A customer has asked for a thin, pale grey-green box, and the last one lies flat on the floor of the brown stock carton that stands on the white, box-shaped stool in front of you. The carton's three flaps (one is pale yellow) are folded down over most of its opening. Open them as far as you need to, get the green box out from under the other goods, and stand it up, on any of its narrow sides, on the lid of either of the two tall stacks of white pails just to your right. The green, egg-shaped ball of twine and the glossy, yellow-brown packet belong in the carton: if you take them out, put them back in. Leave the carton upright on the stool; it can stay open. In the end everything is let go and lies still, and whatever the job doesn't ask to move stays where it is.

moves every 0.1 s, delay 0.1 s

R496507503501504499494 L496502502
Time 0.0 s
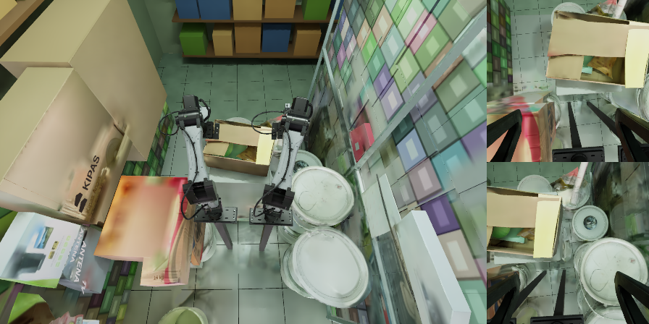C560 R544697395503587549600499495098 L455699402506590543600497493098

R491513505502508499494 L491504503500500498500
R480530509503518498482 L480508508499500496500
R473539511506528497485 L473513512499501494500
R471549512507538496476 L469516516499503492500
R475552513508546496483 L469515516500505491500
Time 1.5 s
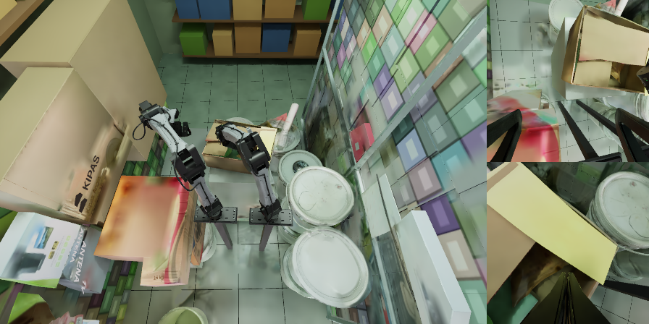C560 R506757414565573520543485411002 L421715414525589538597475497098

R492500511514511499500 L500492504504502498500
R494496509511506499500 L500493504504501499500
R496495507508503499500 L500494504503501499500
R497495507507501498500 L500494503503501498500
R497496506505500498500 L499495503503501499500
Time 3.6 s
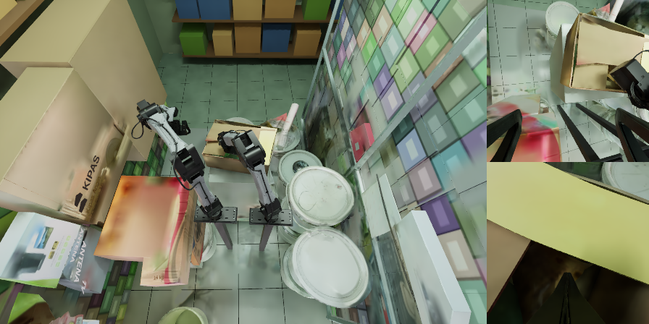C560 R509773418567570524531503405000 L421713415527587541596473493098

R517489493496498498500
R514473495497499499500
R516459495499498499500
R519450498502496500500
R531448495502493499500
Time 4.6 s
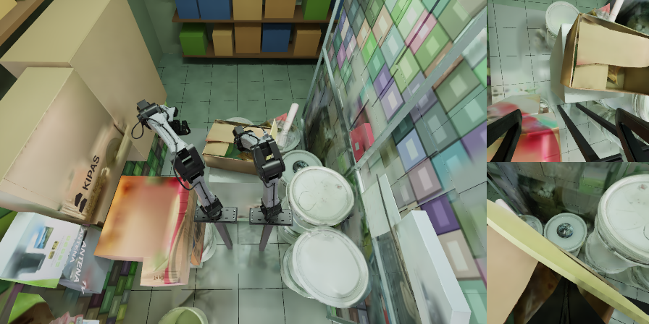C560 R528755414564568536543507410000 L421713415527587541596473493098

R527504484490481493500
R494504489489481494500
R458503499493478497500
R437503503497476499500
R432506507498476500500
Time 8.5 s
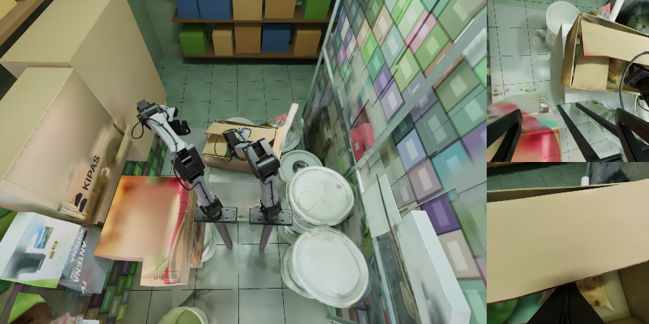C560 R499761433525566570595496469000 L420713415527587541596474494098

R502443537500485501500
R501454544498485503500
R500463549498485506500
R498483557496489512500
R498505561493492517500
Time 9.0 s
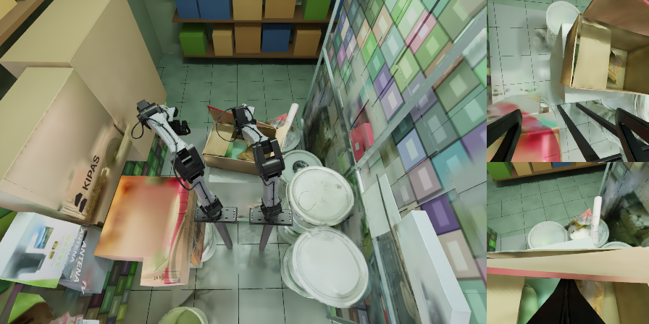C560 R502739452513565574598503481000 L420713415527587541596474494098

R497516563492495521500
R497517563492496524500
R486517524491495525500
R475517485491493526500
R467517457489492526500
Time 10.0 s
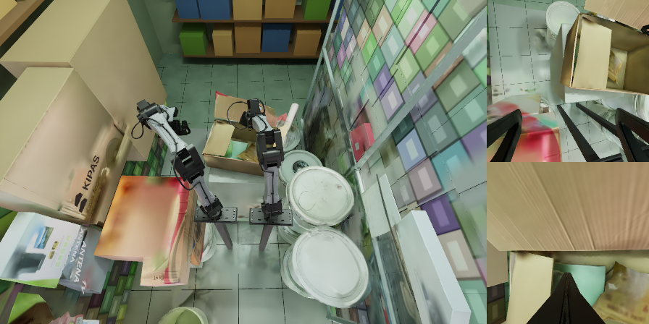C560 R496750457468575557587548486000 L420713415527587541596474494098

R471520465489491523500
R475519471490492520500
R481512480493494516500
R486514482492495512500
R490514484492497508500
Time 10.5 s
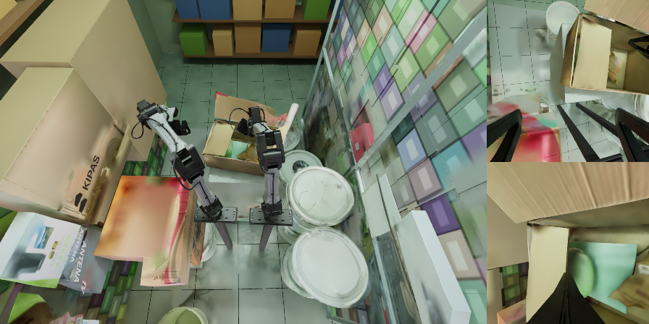C560 R487755449447569549575566490000 L420713415527587541596474494098

R494514487493498505500
R496515487493499504500
R497516488494499503500
R497516488494499502500
R497515488494499502500
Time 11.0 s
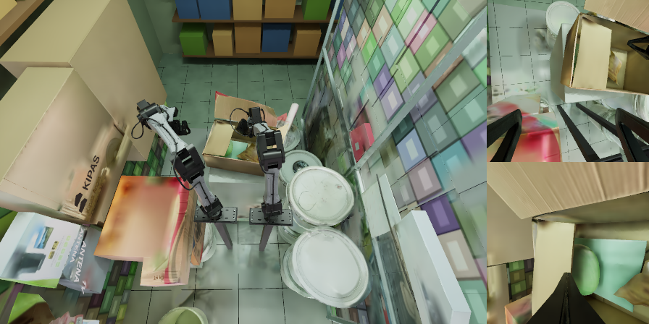C560 R486755448443567548572568490000 L420713415527587541596474494098

R498513491495499502500
R498508494496500501500
R499505497
R500501498
R499501499
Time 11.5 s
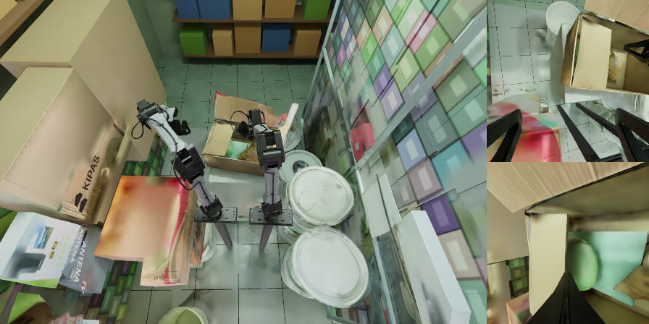C560 R486758446442568544571569487000 L420713415527587541596474494098

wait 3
R496508500500499501500
R493515501500499502500
R488528501500499504500
R484537501499499505500
R478537499498498505500
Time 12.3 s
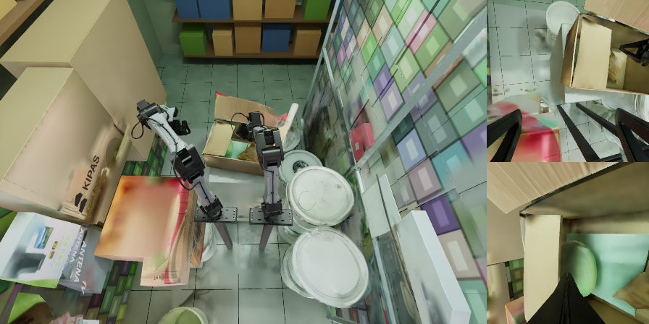C560 R485764447440566545569571488000 L420713415527587541596474494098

R473532498497497504500
R469524500498497503500
R469520503500498503500
R473508506
R478496509
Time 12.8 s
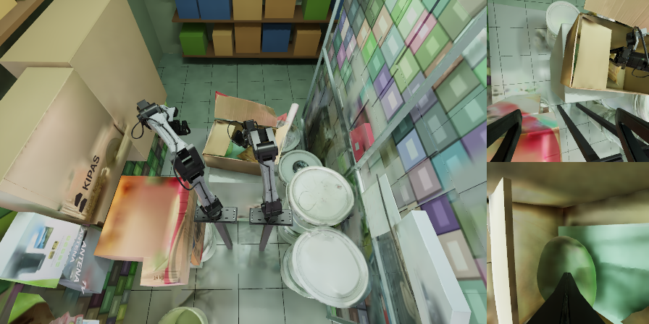C560 R476779445437566540567573486000 L420713415527587541596474494098

R485472511503500500500
R489454513505501499500
R489441512506501499500
R486425515510500499500
R472417520513500498500
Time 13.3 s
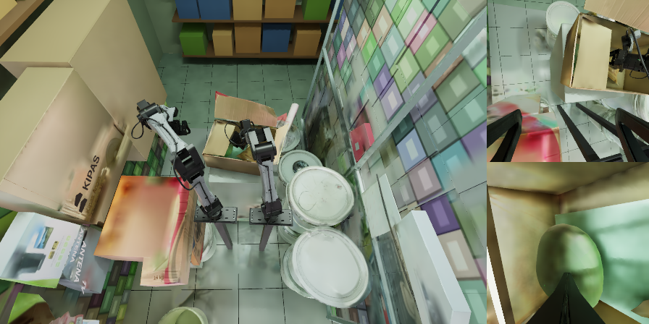C560 R473777442438571534568570479000 L420713415527587541596474494098

R461419520513501496500
R447426518512500495500
R441432514511500494500
R442445514510502490500
R440460511508503485500
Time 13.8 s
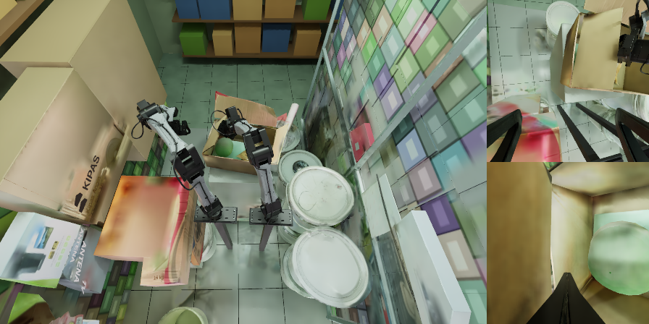C560 R458757445443574535574565483000 L420713415527587541596474494098

R438478511507504482500
R439491512506506480500
R478494508505503479519
R516491505505501479519
R544488503505498478532
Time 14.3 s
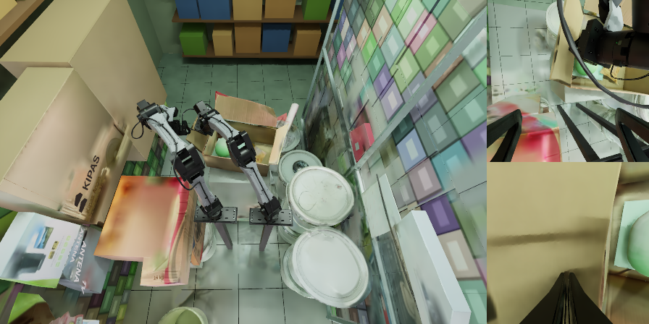C560 R436754442463588530589543484012 L420713415527587541596474494098

R553485508507496477520
R554488505505493478540
R552489502503490480532
R546490500502490483537
R541490500503491485523
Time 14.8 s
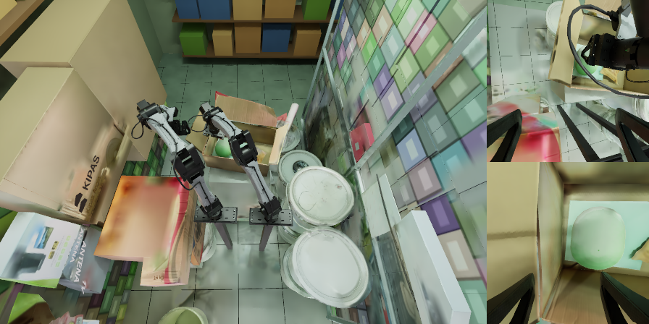C560 R455760438487597521598515488074 L420713415527587541596474494098

R530484503505492490518
R522480504506494493508
R514475506507495496500
R509473507507497497500
R507473507507498498500
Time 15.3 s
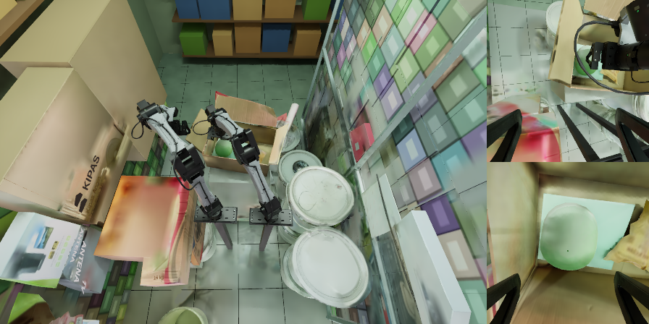C560 R464764436497599517600504494097 L420713415527587541596474494098

R506473508507499499500
R504473510508499500500
R504472510508499500500
R503475509507499500500
R502482507505500500500
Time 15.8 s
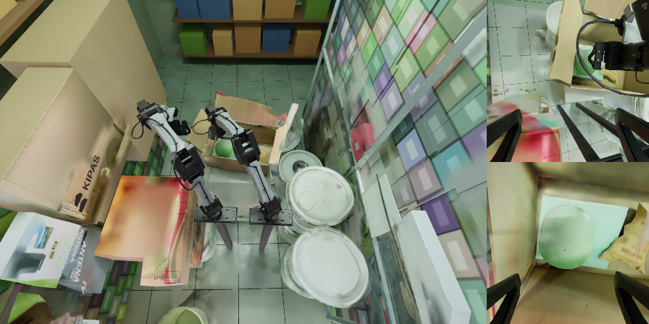C560 R465760437498598519600503496097 L420713415527587541596474494098

R501491505503500500500
R500498502
hold
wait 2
R501503501501495500500 L496506502500500497493
R504506501502490500500 L493512504500501495493
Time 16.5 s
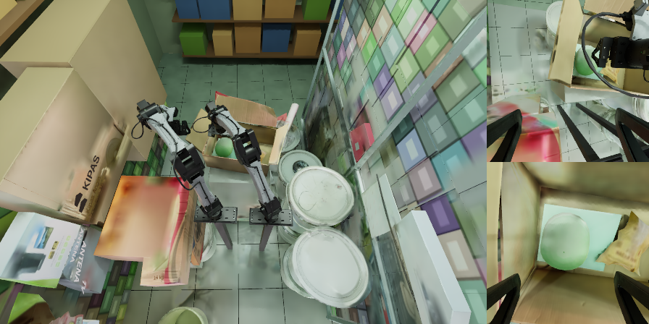C560 R466757439498597523600503497097 L420713415527587541596473494096

R510512499502480499494 L485527510501502488477
R515520495501473497494 L478539515503503483480
R515525493500468496492 L475547519505504479470
R514527490499465496495 L475547522507505478479
R512527489500463497493 L481544524509506478470
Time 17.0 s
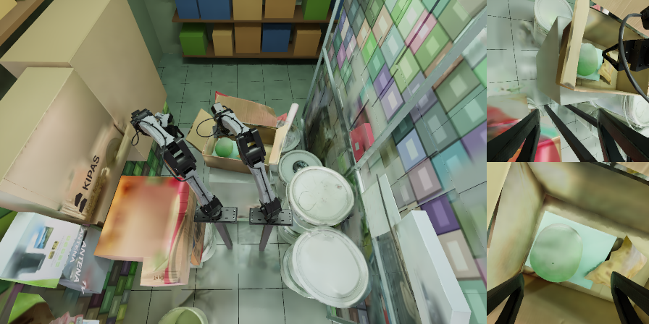C560 R471760442493595530598501521089 L412729419544582537589455495056

R511526489500462497495 L486542524510506478478
R510525489500461497493 L493542524509503478482
R509525489500461498495 L497543524508501479491
R509526489500461498493 L504543522506499479488
R509526488501461498495 L508544522505498480492
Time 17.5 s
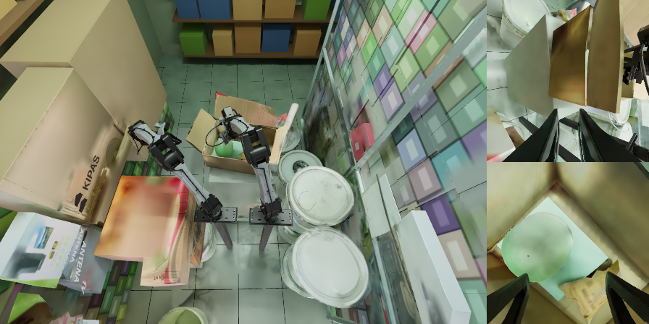C560 R478768443484594530580494560078 L408751427567564537571430491020

R507527489501461499494 L514544522503497480490
R506529488501460499495 L517544523503497479493
R504537489498464502492 L522540523503497480489
R503547487495469503494 L524538521503497480493
R501561486491474504492 L526530517503497486500
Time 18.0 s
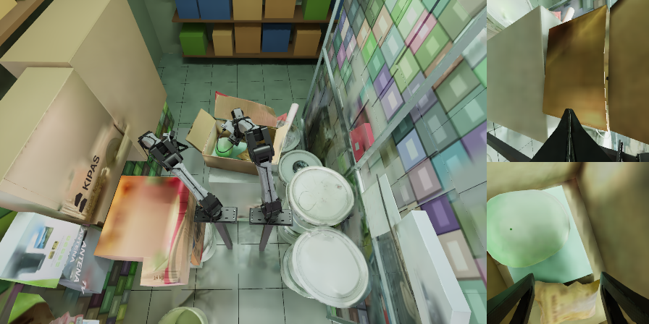C560 R484773445475592529548486587067 L413772433581545538550414495000

R500571484489476504494 L526526515504497491500
R498566485490483504500 L530520510502498493500
R497554489494489505500 L535517505499498492500
R497535490496493505500 L533513504498498492500
R500527487495496504500 L529505504498497493500
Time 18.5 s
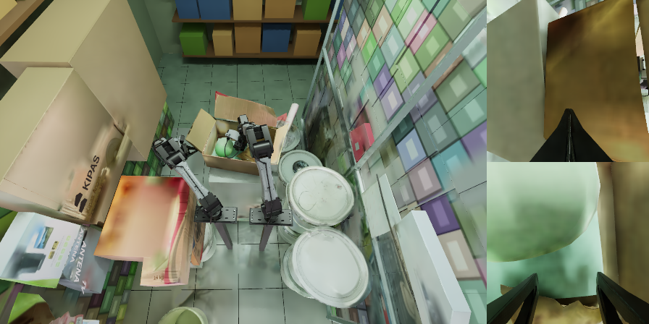C560 R487790445469593519529491595061 L425787437584536540543410492000

R510525481493497504500 L519496505500497495500
R519526477492498504500 L512490504500497496500
R526525474492498504500 L504484506502498498500
R527520476494498504500 L500481506503498499500
R519515479495497505500 L500481506504498499500
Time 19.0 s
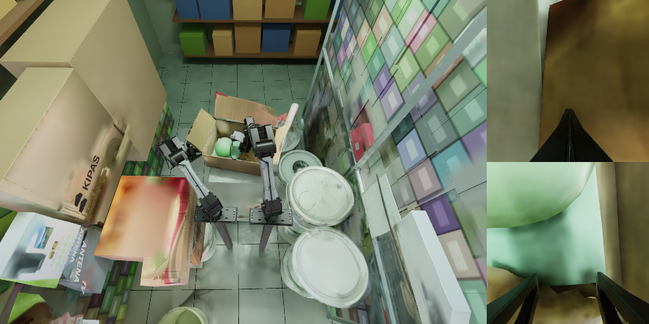C560 R495794443468593517529492595061 L432793437585534539538408497000

R514513481496496504500 L500482506504499499500
R506513484497497503500 L500483506504499500500
R499514484496497503500 L500484505503499500500
R496514484496497503500 L500485504503499500500
R495514484495498503500 L500490503
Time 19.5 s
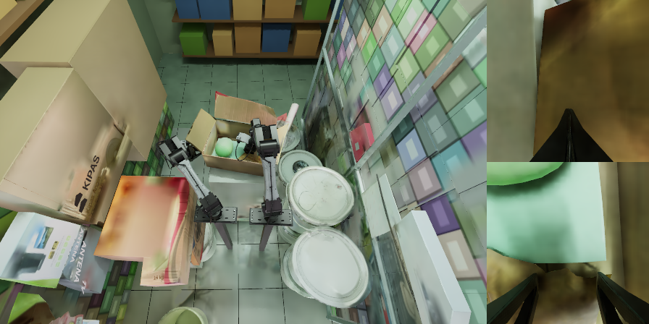C560 R501795442467593517528492596061 L432790438585533541538408495000

R495514484495498503500 L500497501
R495513484495499503500 L501502499
R496514484495499503500 L501503499
R495514484495499503500 L501503499
R496513484495499503500 L500502499
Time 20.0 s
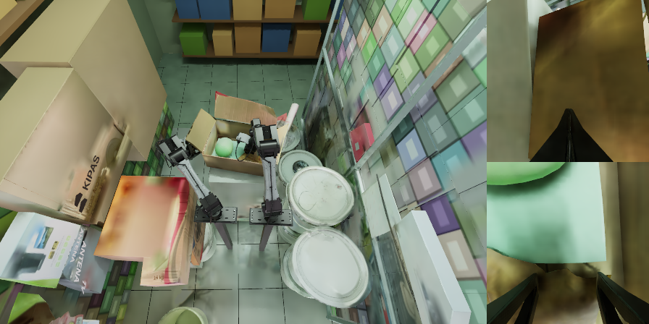C560 R501795442466592518527492596060 L432788438585532542538408494000

R496513485494499502500 L500502499
R497512486494499501500 L500502499
R498511489496499500500 L500502499
R498511490496499500500 L500502499
R499510491496499500500 L500502499
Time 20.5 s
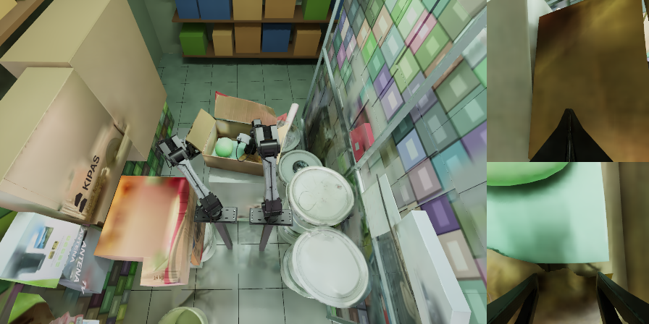C560 R501795442464592518528493596060 L432788438585532542538408494000

R499510491496499500500
R499510492496499500500
R499510492497500500500
R499509493497500500500
R499509493497500500500
R499509493497500499500
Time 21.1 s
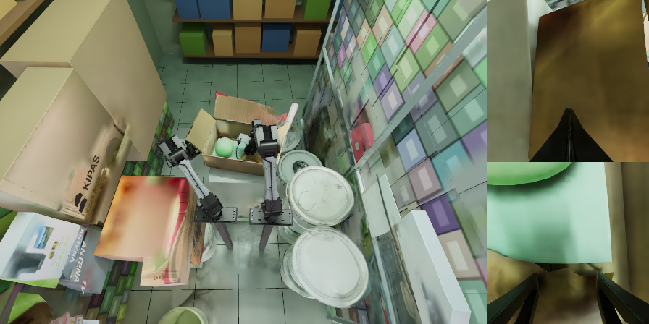C560 R501795441463592517527493596060 L432788438585532542538408494000

R499509494497500499500
R500509494
R500509494
R500509494
R500509494
R499509494
R499509494
R504510492
R508512490
R514514487
R519515487
R523516485497500497500
R527518484497500496500
R527517487498500494500
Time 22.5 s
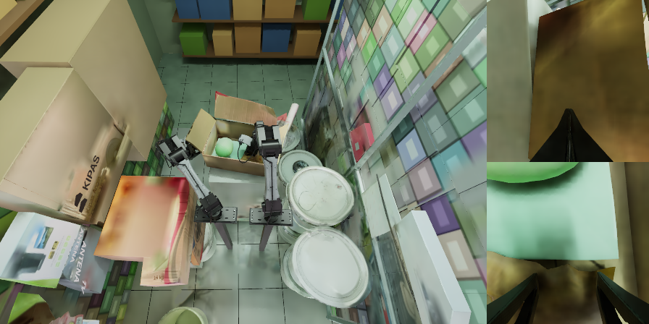C560 R501796439457589516527496596060 L432788438585532542538408494000

R526515490499500492500
R521503496499500490500
R517492500499501490500
R508493503499502490500
R496493514503502491500
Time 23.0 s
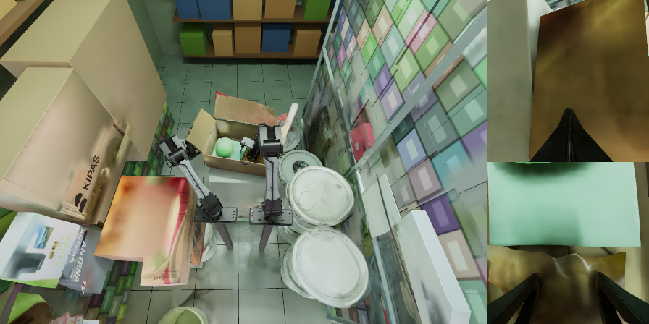C560 R504797434456589511526501597060 L432788438585532542538408494000

R494496518504502491500
R490499520504502493500
R491504519504502495500
R490509519505502496500
R490511519505501497500
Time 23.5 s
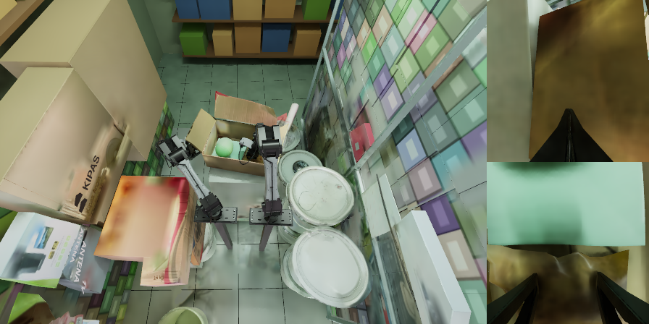C560 R503798433461592509526501596060 L432788438585532542538408494000

R490512519505501497500
R490512518505501497500
R490512518505501497500
R490512518505501497500
R490512518505501497500
R490511518505500497500
R490511518505500497500
R490511518505500497500
R490511518505500497500
R490511518505500497500
R490511518505500497500
R490511518505500497500
R490511518505500497500
R490511518505500497500
R500500500500500500500
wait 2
R499501502
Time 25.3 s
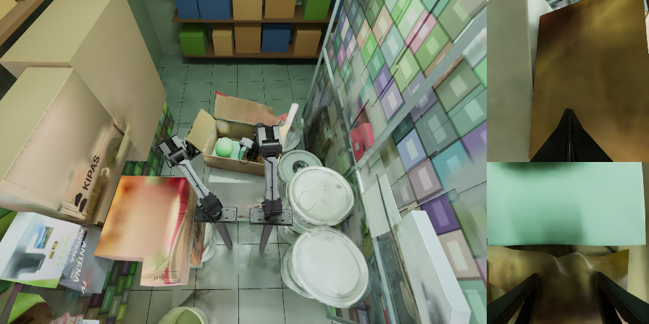C560 R503798433461592509527502596060 L432788438585532542538408494000

R499501502
R499501502
R500505502499500500500
R501510502497501500500
R507510504498508500500
R513510504499516500500
R518511502498522499500
R522510502498526498500
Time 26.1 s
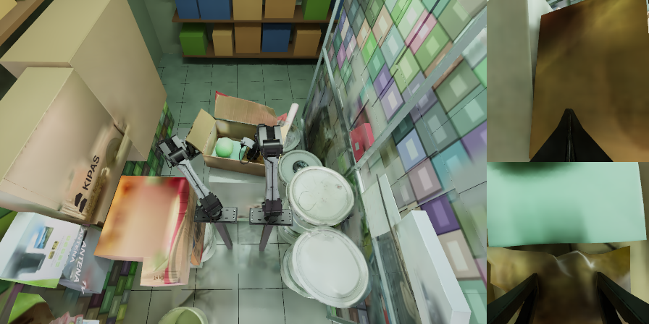C560 R504798433457590511533505594060 L432788438585532542538408494000

R527509503498527495500
R531509503498527493500
R530509503497525492500
R532509503497523492500
R528499504498518490500
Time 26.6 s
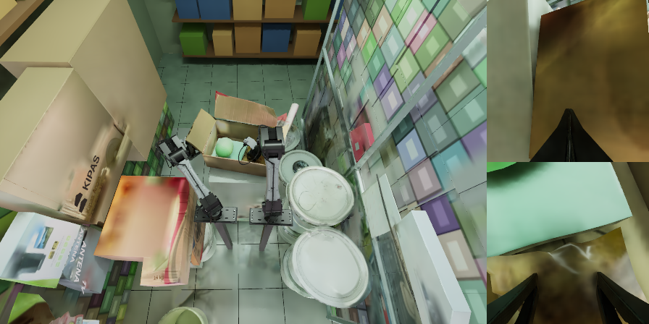C560 R505798432455587520553508585060 L432788438585532542538408494000

R525489504499513488500
R522479507501509487500
R518470509503506488500
R503473522510493490492
R489475537516480491492
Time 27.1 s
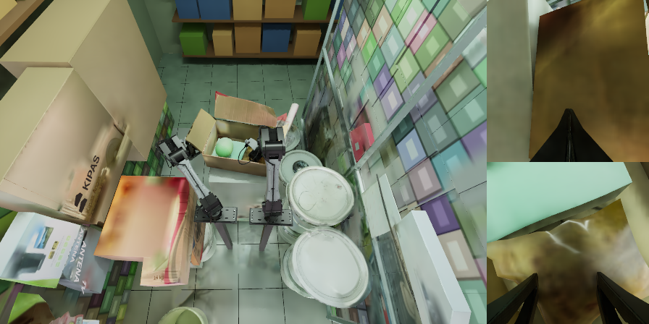C560 R510798428464592516560510580058 L432788438585532542538408494000

R479476545520472492490
R475479548521468493494
R482487536516475494495
R489489530513481495500
R494486526511489497500
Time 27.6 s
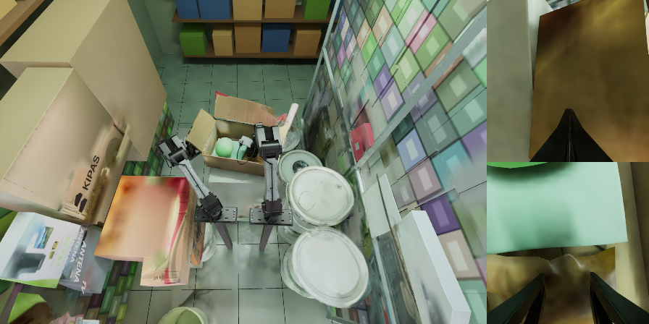C560 R503796435465592516532496595046 L432788438585532542538408494000

R496484526510494498500
R497483525509497499500
R497483524508498499500
R497484524508499499500
R497484524508499500500
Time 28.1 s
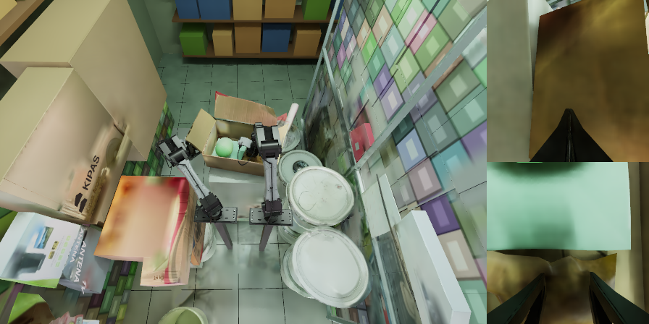C560 R503796436465592516525493596045 L432788438585532542538408494000

R498487519506500500500
R499491512504500499500
R499494507
R500496504
R501497503
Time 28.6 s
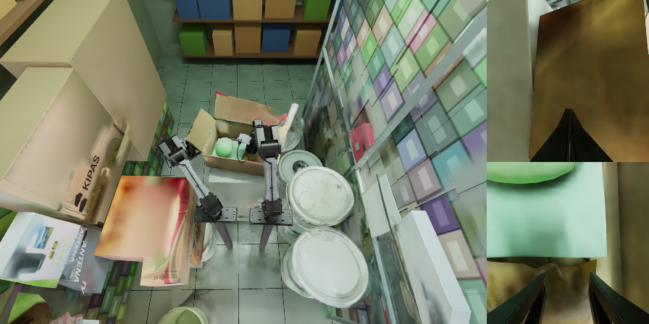C560 R502793441465591520525489596045 L432788438585532542538408494000

R501497503
R501498502
R501498501
hold
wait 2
R500504504503500500477 L504500500
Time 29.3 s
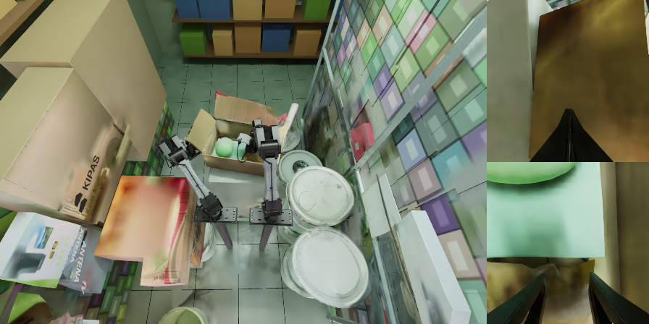C560 R502793441465592520525488596045 L432788438585532542538408494000

R501509508505500500477 L507500500
R502516506504500499467 L510499499
R503524501502499499477 L512496500
R503530496500499499494 L511491501
R504531494499499498500 L508486503
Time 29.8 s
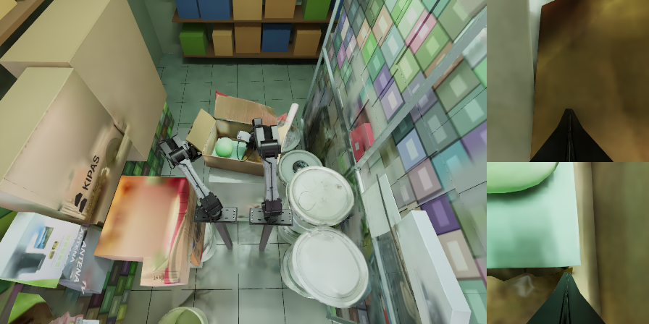C560 R501793449464588532524476594000 L435792437585532541538408495000

R497527490497500498500 L504482505
R490524487495500499500 L500478508503499501500
R484522486494500499500 L499478509503499501500
R481521487494501500500 L498479508504499501500
R486518490495502500500 L498479508504499501500
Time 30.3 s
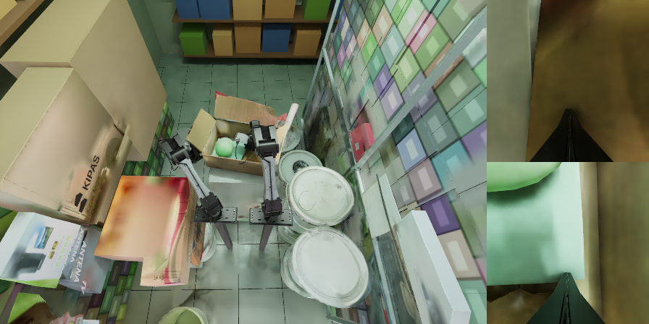C560 R499797450465588533521473594000 L437793436586532540537407497000

R486518490495502501500 L498479508504499502500
R494521488494501501500 L497479508504499502500
R505523486494502501500 L497481508503499501500
R509527486494502501500 L498488505
R510531484493502500500 L500497502
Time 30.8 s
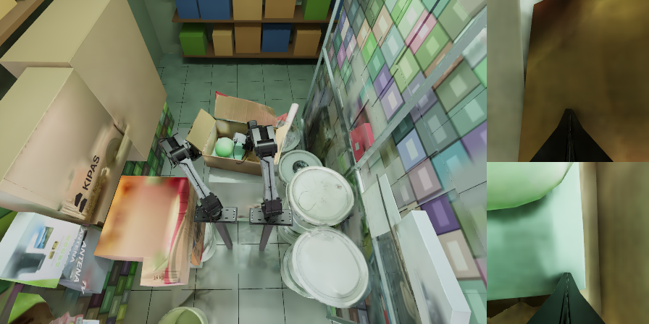C560 R496797451465587535522471593000 L437788438585533541538408494000

R516532479492501500500
R524531476492501500500
R527531475492501500500
R529531474491502498500
R520531476490502497500
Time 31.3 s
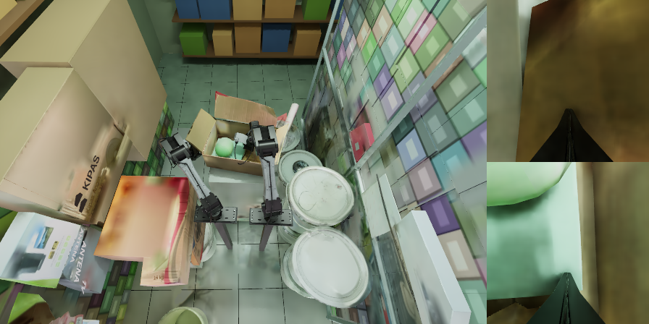C560 R496797451460584536520469593000 L437788438585532541538408495000

R511532478490502497500
R504532480490501498500 L501500499
R500532481490500498500
R498532483491500499500
R500532482491501498500
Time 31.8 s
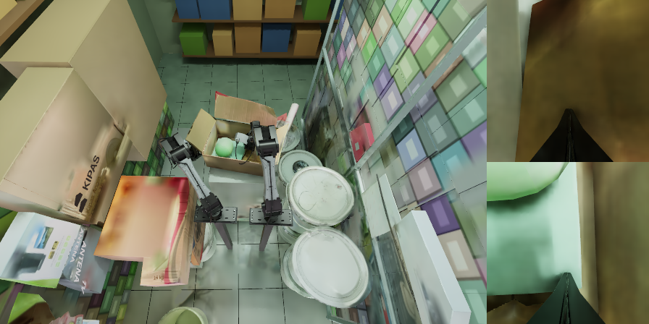C560 R497797452460584536520470593000 L437788437585532541537407495000

R498532482491500498500
R496532483491500498500
R493532484491500499500
R490532484492499499500 L500500501
R489533483492499499500 L501500500
